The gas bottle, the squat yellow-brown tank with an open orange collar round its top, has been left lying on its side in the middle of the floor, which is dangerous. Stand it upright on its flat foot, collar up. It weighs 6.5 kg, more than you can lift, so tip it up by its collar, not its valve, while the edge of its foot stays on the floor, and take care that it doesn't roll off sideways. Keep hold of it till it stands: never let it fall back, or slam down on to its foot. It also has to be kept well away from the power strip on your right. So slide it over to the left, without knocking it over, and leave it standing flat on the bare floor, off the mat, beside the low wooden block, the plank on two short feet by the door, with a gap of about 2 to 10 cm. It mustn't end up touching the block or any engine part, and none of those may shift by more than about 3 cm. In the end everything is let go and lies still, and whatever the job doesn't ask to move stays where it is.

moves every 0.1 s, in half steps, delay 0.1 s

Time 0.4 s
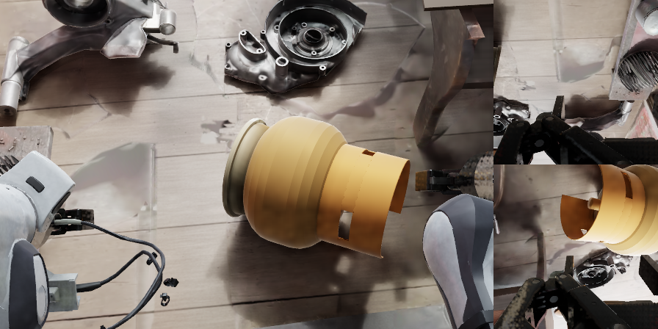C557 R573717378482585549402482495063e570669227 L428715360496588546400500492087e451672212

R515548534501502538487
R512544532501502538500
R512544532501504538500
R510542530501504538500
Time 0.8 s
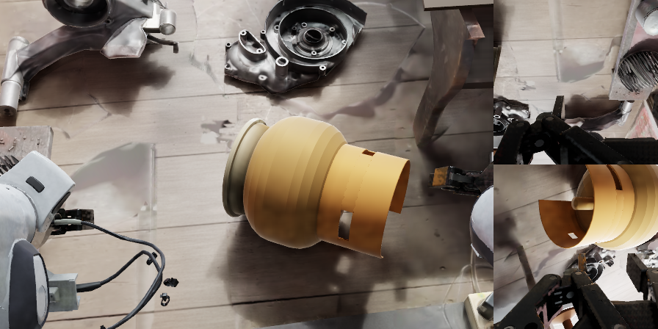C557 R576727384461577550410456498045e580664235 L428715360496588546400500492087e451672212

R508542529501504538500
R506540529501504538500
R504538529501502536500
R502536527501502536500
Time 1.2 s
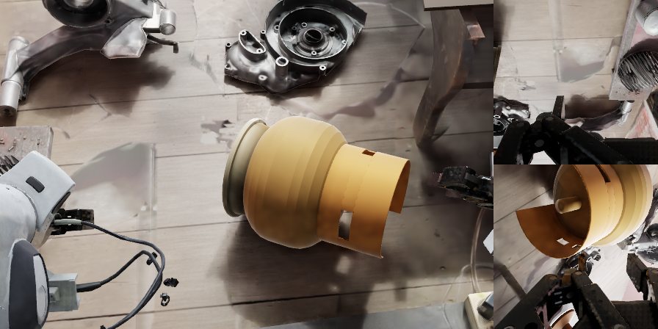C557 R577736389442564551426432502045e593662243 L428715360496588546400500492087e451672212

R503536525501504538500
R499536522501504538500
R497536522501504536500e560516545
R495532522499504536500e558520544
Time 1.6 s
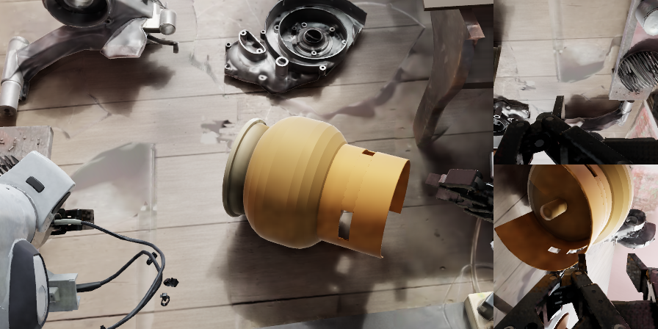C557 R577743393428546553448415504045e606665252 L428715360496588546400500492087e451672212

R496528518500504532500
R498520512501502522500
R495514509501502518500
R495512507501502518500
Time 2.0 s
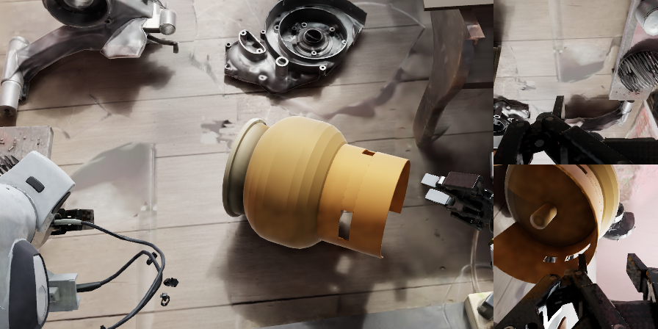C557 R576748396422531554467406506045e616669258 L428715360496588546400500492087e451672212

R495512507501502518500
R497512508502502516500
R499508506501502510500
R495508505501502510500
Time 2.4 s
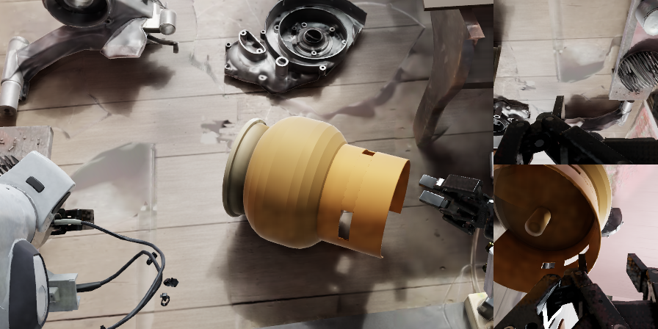C557 R575751397419521555479402506045e622674260 L428715360496588546400500492087e451672212

R495508505500502514500
R495508505500502512500
R501506504501500506500
hold
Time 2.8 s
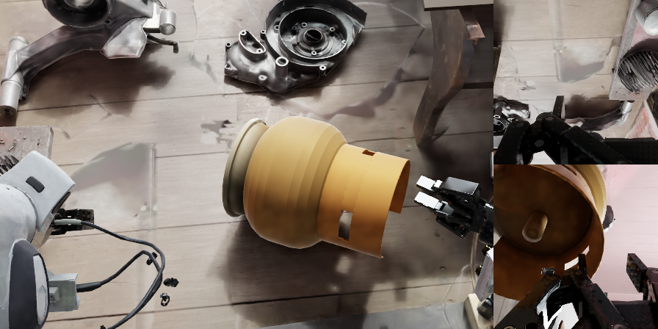C557 R574753397419514556487401506045e626678261 L428715360496588546400500492087e451672212

hold
hold
hold
R474504511
R453506520
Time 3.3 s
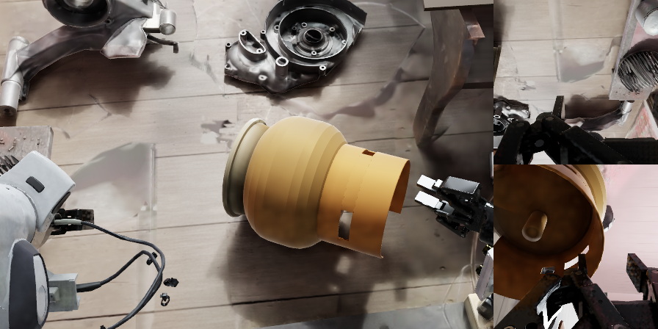C557 R573753397418514556487401506045e626679262 L428715360496588546400500492087e451672212

R446508525
R461506521
R476502513
R479502509
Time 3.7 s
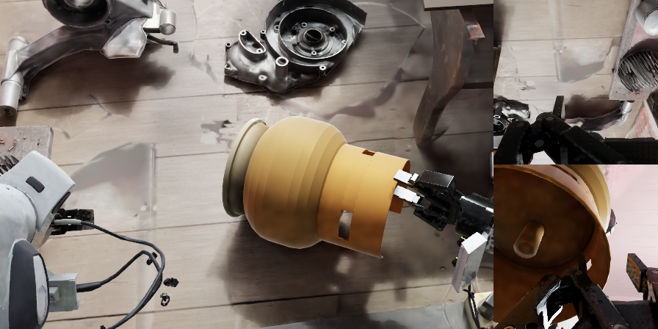C557 R564754401418515555486401506045e630681267 L428715360496588546400500492087e451672212

R479502509
R482502510
R487502508
R489500507
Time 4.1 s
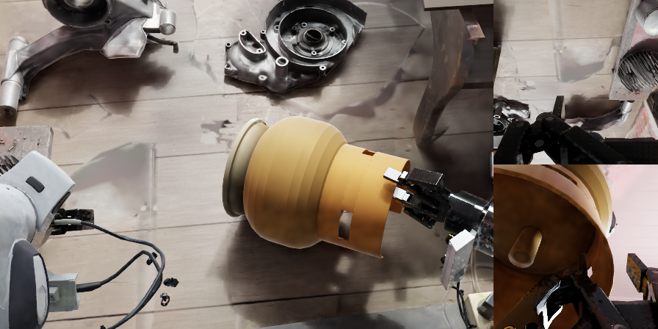C557 R560755403418515555486401506045e632683270 L428715360496588546400500492087e451672212

R489500507
R489500507502502500460
R489502507500502500460
R494500503500502500460
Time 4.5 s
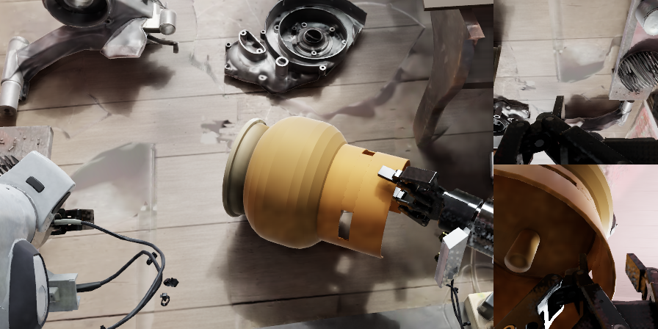C557 R558755404418515556487401506038e633684271 L428715360496588546400500492087e451672212

R498500502500502500467
R502498500502502500476
R500498500502500500485
R500496500500500500490
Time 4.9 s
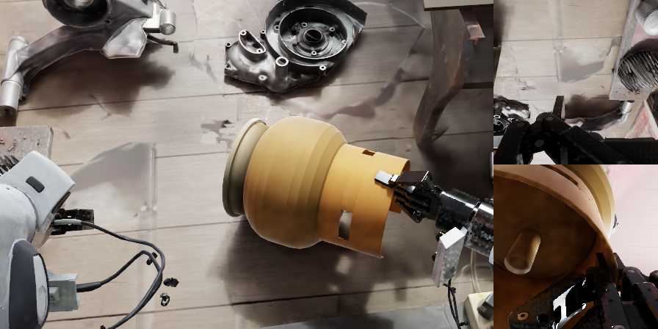C557 R557755404419515556486401506010e633685272 L428715360496588546400500492087e451672212

R500498500500500500491
R500498500500500500490
R492488503498500498491
R485480506497500494491
R470466512494500487490
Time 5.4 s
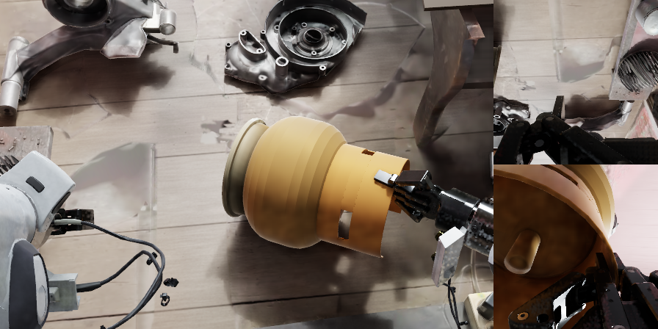C557 R557755405419516556485401507010e632683272 L428715360496588546400500492087e451672212

R459454517492500483490
R440440526489500476490
R425428534489500474490
R425436534489500476490
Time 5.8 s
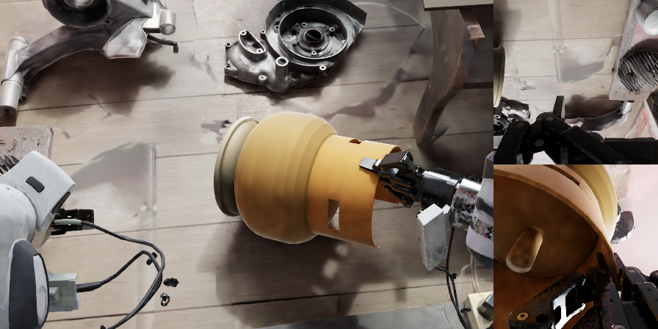C557 R548747408423532555470406513010e625673276 L428715360496588546400500492087e451672212

R433448531491500481490
R444456528491500481490
R461468519494500487490
R457470522494500485490
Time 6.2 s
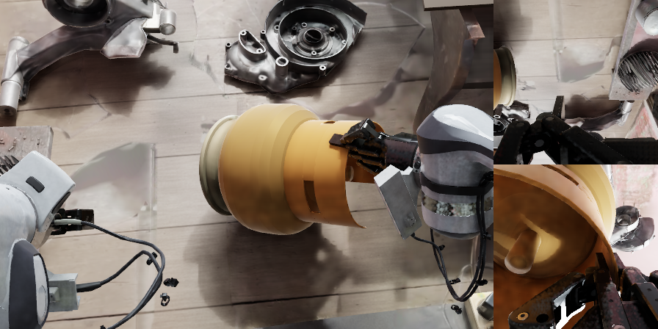C557 R535739413429548552455413520010e610659283 L428715360496588546400500492087e451672212

R452470524494500485490
R437464530491500479490
R450470525494500485490
R457478522494500487490
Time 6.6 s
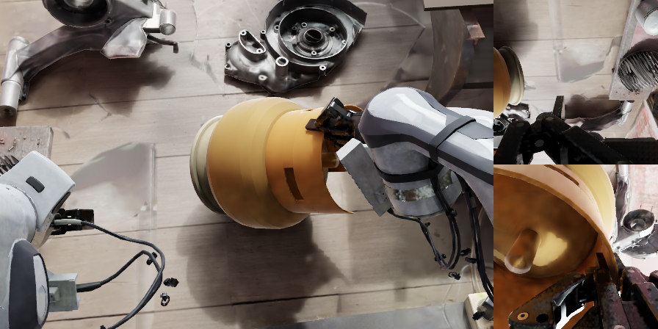C557 R525734418436560549444421524010e594651286 L428715360496588546400500492087e451672212

R459482521494498485491
R437476530491500479491
R446480527494500485490
R457486522494500485491
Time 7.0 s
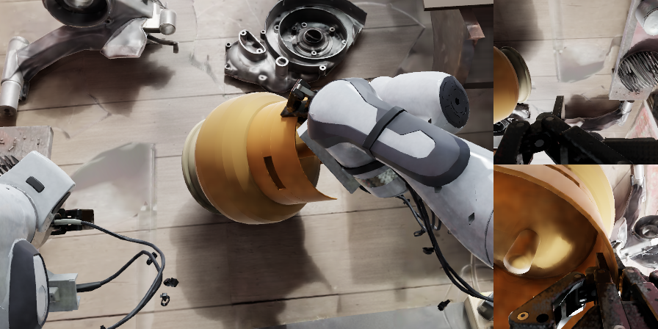C557 R514731422444569546435429528009e580646290 L428715360496588546400500492087e451672212

R461490521492500483491
R437488532489502476491
R448488527494502485491
R459494521494500485491
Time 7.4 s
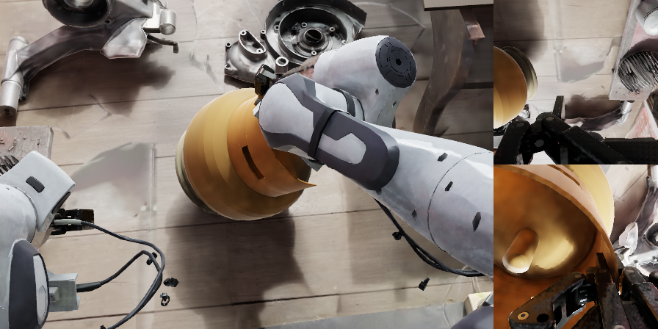C557 R503730427454578542427440532009e568645295 L428715360496588546400500492087e451672212

R461498519492498483491
R437498530489500476491
R448498523492500485491
R459502519494500485491
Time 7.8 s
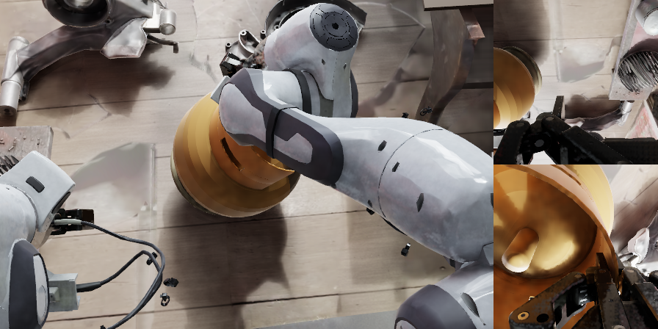C557 R492731432464586537420452534009e558647302 L428715360496588546400500492087e451672212

R461506519492500483491
R440510526489500476491
R453508522492500485491
R463510517492500485491
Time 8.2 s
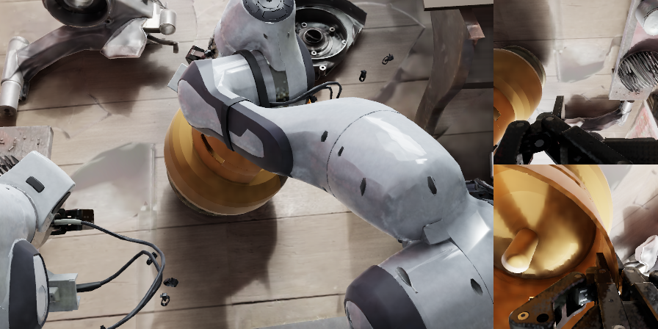C557 R481733436475591533414464537009e547650310 L428715360496588546400500492087e451672212

R467512518490500482491
R446518525489500476491
R457514518492500483491
R468514516492500483491
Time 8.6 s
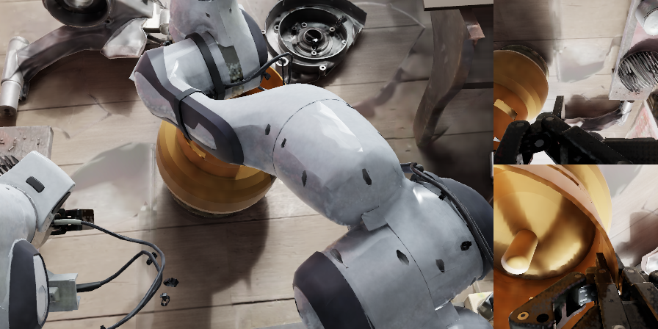C557 R471737441486595528411476538010e536657318 L428715360496588546400500492087e451672212

R478514515490500482491
R465518519491500481491
R478512511494502487491
R493504505495502489490
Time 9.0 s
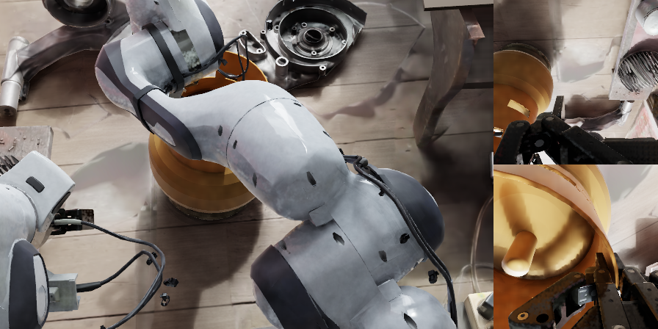C557 R462741444496597523409488538010e526667326 L428715360496588546400500492087e451672212

R499502504495502491490
R491506507495500489490
R491506507495500491491
R499502504495502493491
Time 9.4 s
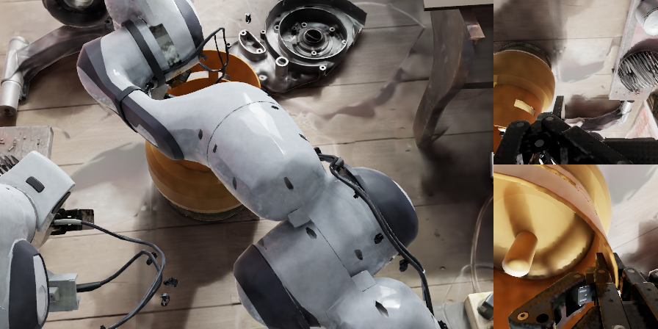C557 R459744446502598521408493539010e521673330 L428715360496588546400500492087e451672212

R506496501497502495490
R506496501497500495490
R504498501497500494490
R500500502497500494490
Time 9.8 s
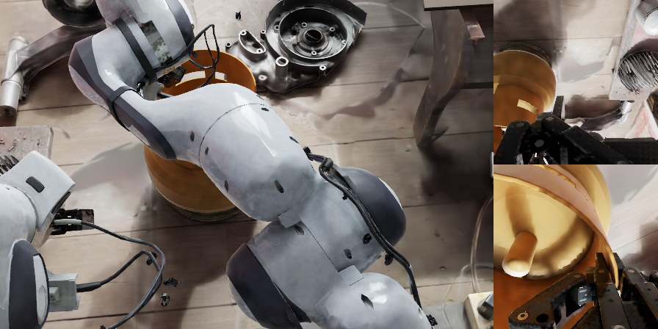C557 R457745447504598520408496539010e519677332 L428715360496588546400500492087e451672212

R499502504497502494491
R499502504
R499502504
R499502504
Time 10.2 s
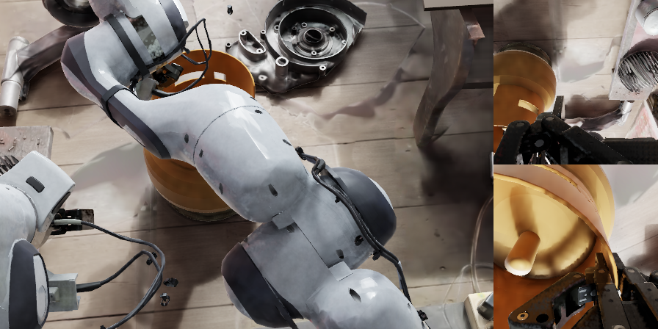C557 R457745447508598518408500540010e517681334 L428715360496588546400500492087e451672212

R499500504
R499502504
R499502504
R499500504
R499502504
R500498502502498500521
R500496500502498500521
R500472500502498500526
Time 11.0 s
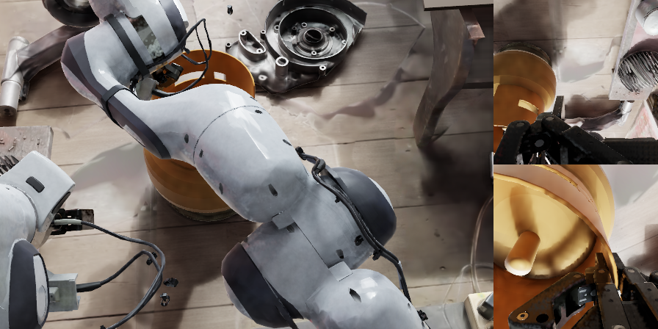C557 R457745447508598518408500540014e518680334 L428715360496588546400500492087e451672212

R500448498500500498519
R513430496503492505510 L501500506500500500460
R525434497508486513500 L503500510500500500460
R535444497510484516500 L502502514498500500460
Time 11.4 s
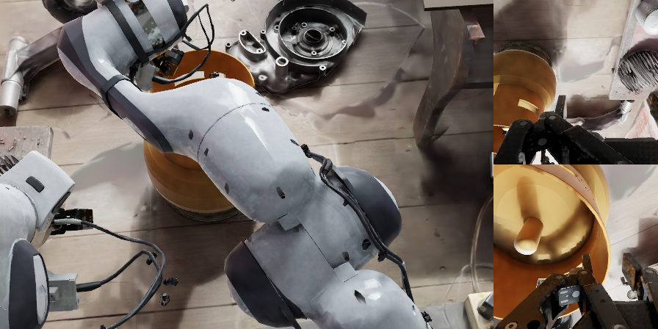C557 R458734447505598521407497537037e520677332 L428715361496588546400500492079e451671213

R546454490508484513464 L505502521498500500466
R550464491508484513464 L506500527498500500476
R557472494510484516466 L508500529498500500485
R562476490510486516475 L507502533498500500495
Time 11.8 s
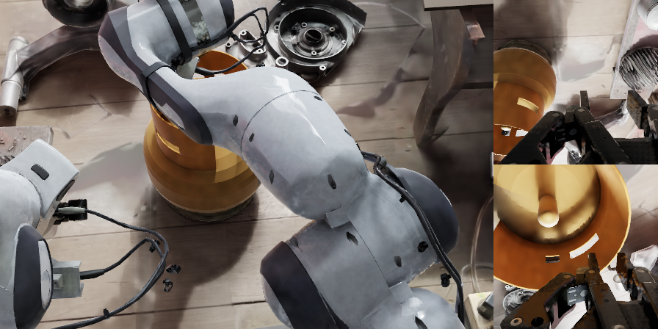C557 R468725447492596527405485526020e530663323 L429715365495589545400499492041e450667217

R562482490508486513485 L507502539
R562488492509486511494 L508504542498500498500
R566492493508486513500 L510504546496500497500
R566496491508484513500 L513502550494500499500
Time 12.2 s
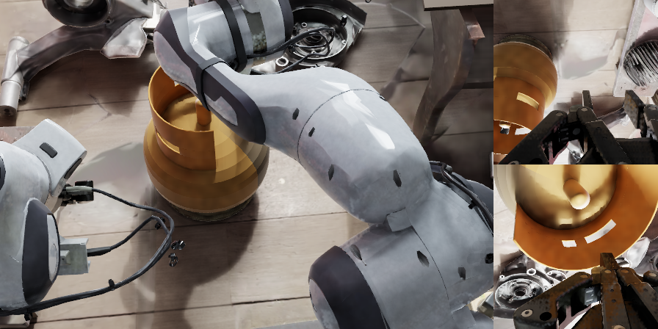C557 R482721446480593532405474516001e542654315 L430716372496590544400499492039e449660225

R566500491510484514500 L513502554
R566508493510486514500 L513504554496500499500
R564514491510486516500 L511504552
R564516493508484515500 L513504550496502497500
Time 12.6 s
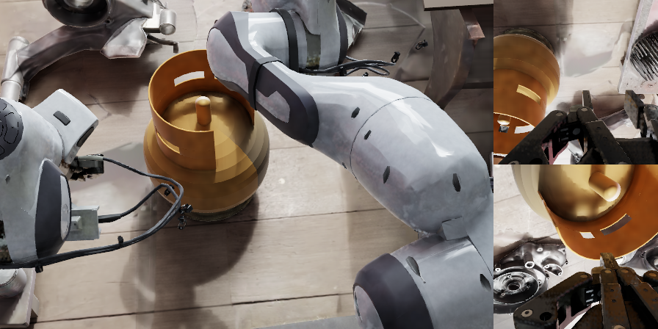C557 R496721444469588535407465505001e552649309 L432717383496591541400499492039e448653237

R559522494510484516500 L515504553496502499500
R555528494510484516500 L513506552494500499500
R555534494512484514500 L513506552
R549540495512484516500 L515506551496500499500
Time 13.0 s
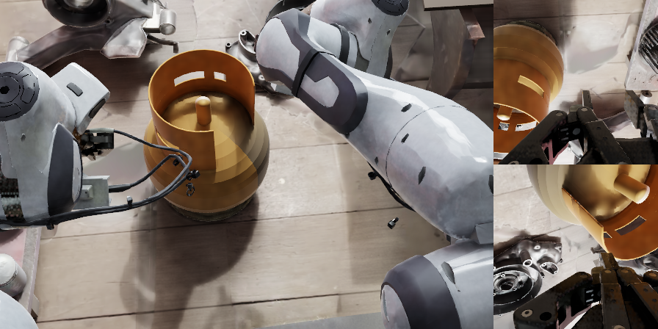C557 R509727443456582537411456492001e558648307 L435718393496592538400499493039e447648249

R543542494512484516500 L515506551496500499500
R541550496510484516500 L515506551494500499500
R535554499510484516500 L517508551494500497500
R526556502512484516500 L519508551494500497500
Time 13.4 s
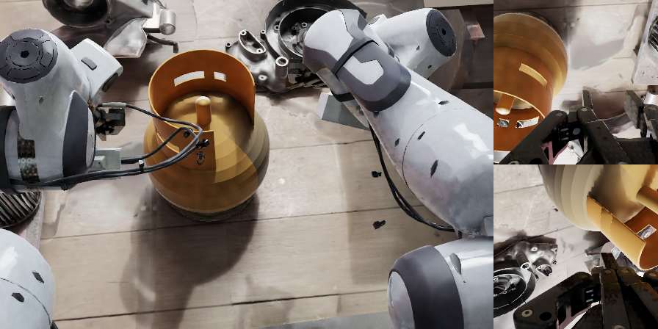C557 R519737442444574537418447480001e559648308 L437720404497593536400499493039e447645262

R524560501512484514500 L518508547494502499500
R518562501512484516500 L520508547494500499500
R514562500512484516500 L521508549494500499500
R512564502512486514500 L520510547494500499500
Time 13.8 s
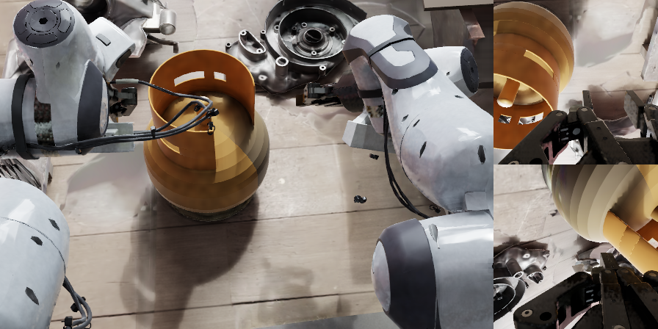C557 R524750441432565535427441467001e557651315 L441722413497595532400500493039e448645274

R502564502510488514500e499524552 L522512547494500499500
R497562504510488514500e502528555 L522512545494500499500
R502564502509488511500 L524512544494500499500
R495564503505492507500 L526514546492500499500
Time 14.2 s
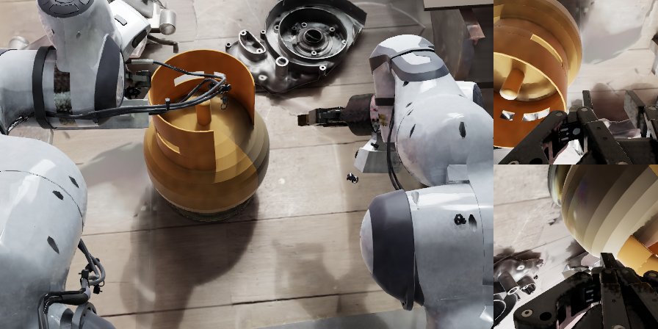C557 R525764441424556532436437457001e556656326 L445725423498596528400499494039e449646286

R487564504 L526514544492502499500
R485564504 L528514544492502499500
R485560504 L524512534
R483550506 L519510523496498499500
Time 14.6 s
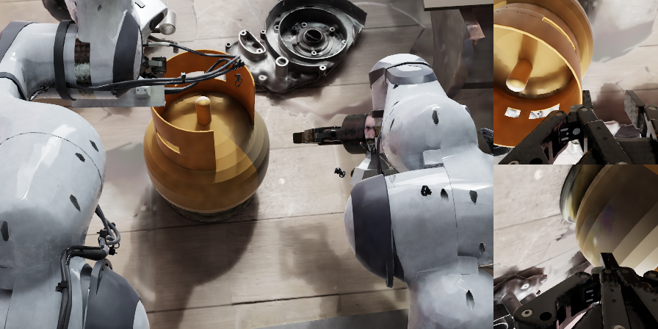C557 R523778440422554531438436455001e553662334 L450728432498597524400499495039e450648297

R481540503 L514506514496500499500
R485532504 L510504514
R492524503 L508504513
R489518505 L509506509498500498500
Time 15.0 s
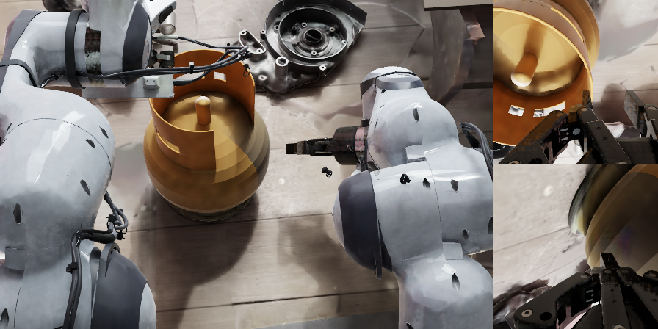C557 R520787440422554531438436455001e551666339 L453729435498598522400499495039e451650301

R489514505 L509504507
R489512505 L507504507
R490510503 L507504505498500500500
R490508503 L507504505
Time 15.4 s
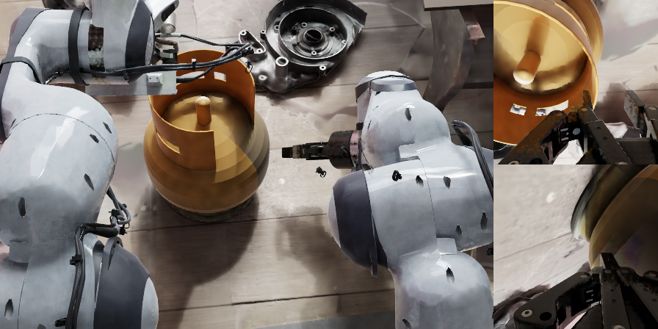C557 R518790440422554531438436455001e550668341 L454730437499598521400500495039e451650303

R490510503 L507502505
R492510503 L505502505
R495506503 L504502501
R497500504
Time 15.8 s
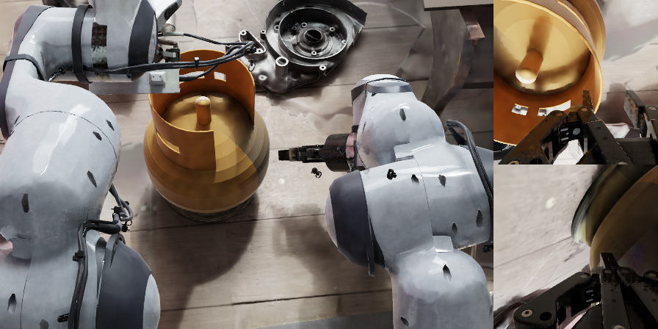C557 R516792440422554531438436455001e549669341 L455731437499598521400500495039e451651304

R499496504
hold
hold
hold
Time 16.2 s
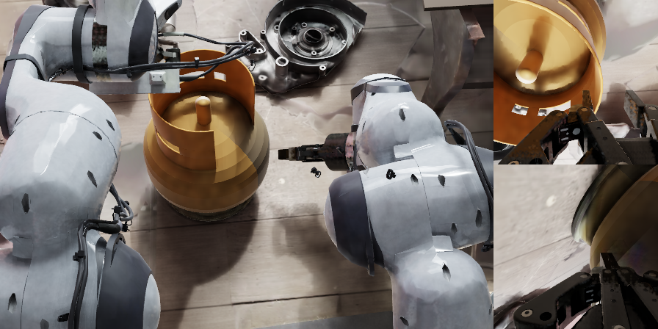C557 R516792441422554531438436455001e549669342 L455731437499598521400500495039e451651305

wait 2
R492500499 L500520500
R486500498 L500540500
R480500497 L502552502500500500490
R482500498 L502544502500500500490
R484500498 L500532500500500500493
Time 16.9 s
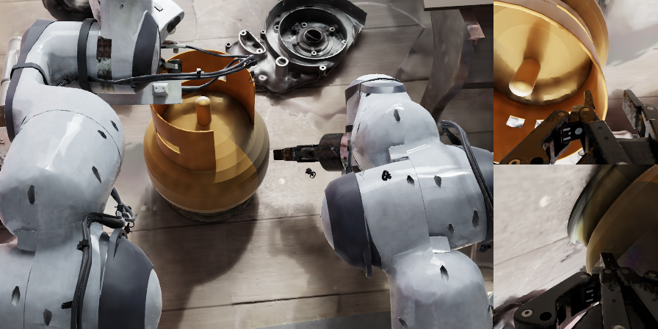C557 R513792441422554531438436454001e548669341 L455739437499598520400500495032e452652306

R492500499 L500516500
R490500499 L496514501500500500492
R488500500 L494514501500500500492
R484500500 L494518501500500500494
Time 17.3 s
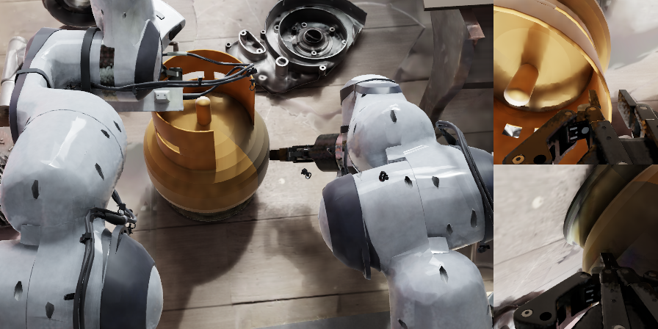C557 R511792440422554531438436454001e547669341 L455743437499598519400500495023e452652307

R486500500 L492512501
R488500500 L488506498
R490498501 L484504498
R484498500 L480504499
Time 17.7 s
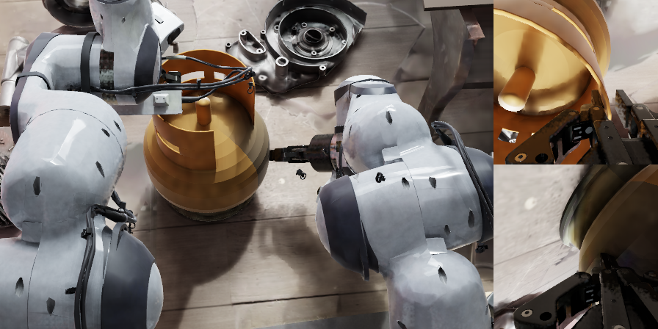C557 R509792440422554532438437455001e546669341 L455745437499598519400500495021e452652308

R480498499 L474504498
R480498497 L474504498
R482498498 L478504497
R486498498 L482504498
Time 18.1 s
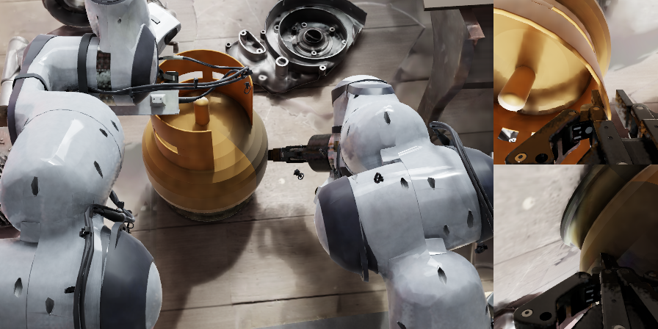C557 R508792440422554532437437455000e546669341 L454745437500598519400501495021e451652308

R488498498 L482502498
R488498498 L482502498
R488498498 L482502498
R488498498 L482502498
R488498498 L482502498
R482498498 L482502498
R478498497 L480502497
R472498498 L478502497
R466496497 L478504497
R466496497 L476502497
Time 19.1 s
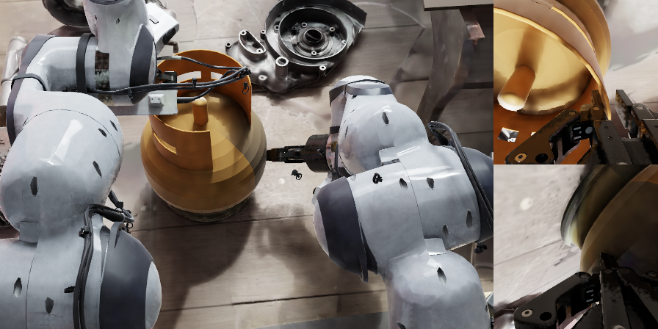C557 R507792440423555532437437455000e546669340 L453745437500598520400501495021e451652308

R466496497 L476502497
R466496497 L474502496
R464496497 L472502498
R462496497 L470502498
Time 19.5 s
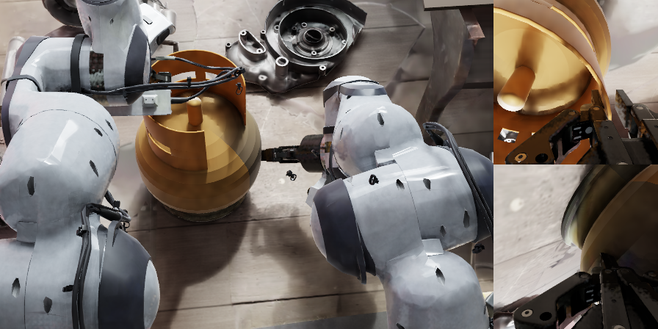C557 R505792440423555532437437455000e545669340 L450745437499598519400500495021e451652308

R462496497 L472500498
R462496497 L472500496
R462494497 L472500496
R462494497 L472500496
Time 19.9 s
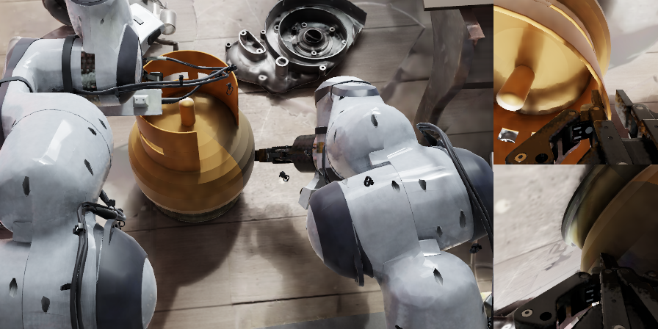C557 R501792440423555532437437455000e543669340 L446745437499598519400500494021e450652308

R462494497 L472500496
R462496497 L472500496
R462496497 L472500498
R462496497 L472500496
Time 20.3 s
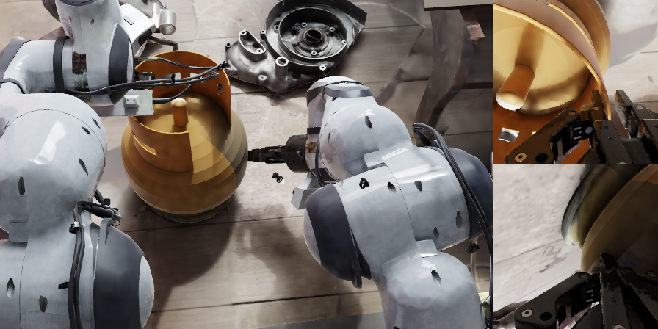C557 R498792440423555532437437455000e542670340 L443745437499598519400500494021e449652308

R462496497 L472500496
R462496497 L472500496
R462496497 L472500496
R462496495 L472500498
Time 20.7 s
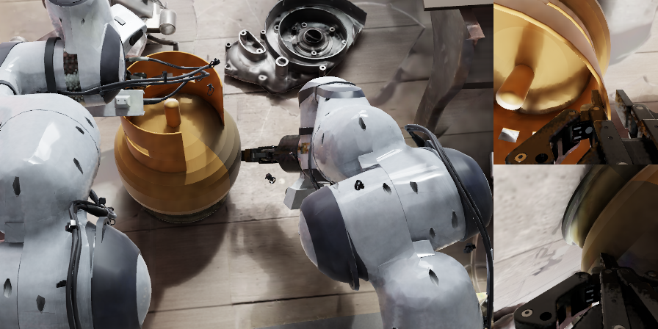C557 R494792440423555532437437455000e541670340 L439745437499598519400500494021e449652308

R462496497 L472500498
R462494495 L472500498
R462496497 L472500498
R462496495 L472500498
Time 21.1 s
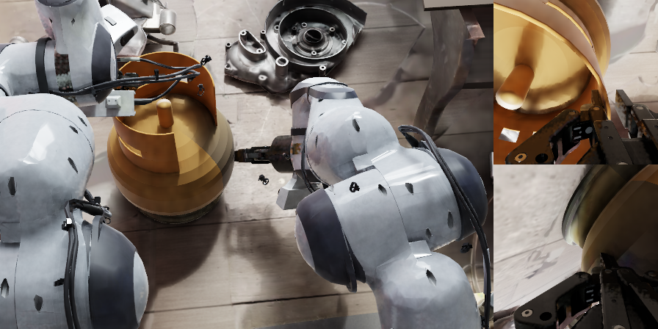C557 R491792440423555532437437455000e540670339 L436745437499598519400500495021e448652308

R460496496 L472500498
R460496496 L472500498
R462494497 L472500498
R462494495 L472500498
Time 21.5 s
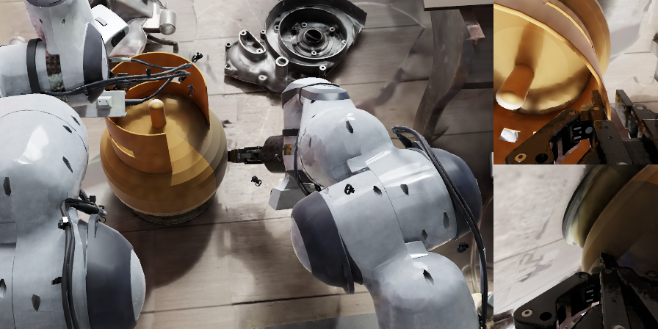C557 R487792440423555532436437455000e538671339 L432745436499598519400500495021e447652308

R462494495 L472500500
R462496495 L472500500
R462496497 L472502500
R462494497 L472502498
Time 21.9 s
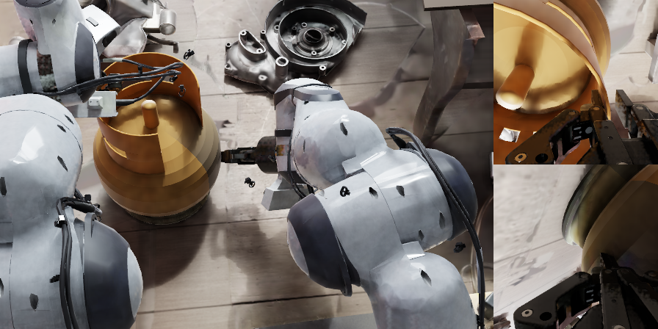C557 R484792439423555532437437455000e537671339 L429745436499598519400501495021e447652308

R460494496 L470502498
R460494494 L470502498
R460494494 L470500500
R462494495 L472500500
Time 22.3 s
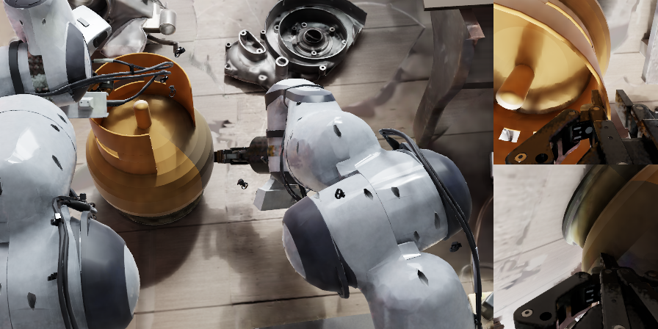C557 R480792439423555532436437455000e536671339 L425745436499598519400500495021e446653308

R462494497 L474500500
R464496497 L474500500
R464496497 L474500498
R468496496 L478500499
